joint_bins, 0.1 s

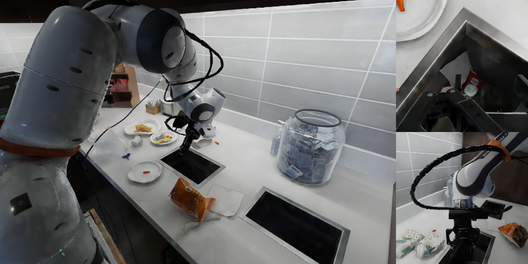R joints -1 33 19 -111 23 129 50, 511 257 37, -32 39 -86, 78 62 0, 67. Camera 43 -365 569, 60 64 -48, 72 -69 -2

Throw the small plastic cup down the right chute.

129 127 130 126 132 130 128 195
